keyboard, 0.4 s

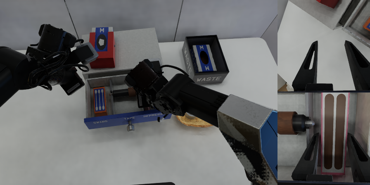R 44 573 296, -7 86 50, 99 0 14, 42. L -188 507 333, 7 85 53, 58 40 -71, 43. Camera 686, 0 88 47, 100 0 0

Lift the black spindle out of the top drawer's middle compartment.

R> r35 s5 x1 L> d7 s3 e2 j1 x1
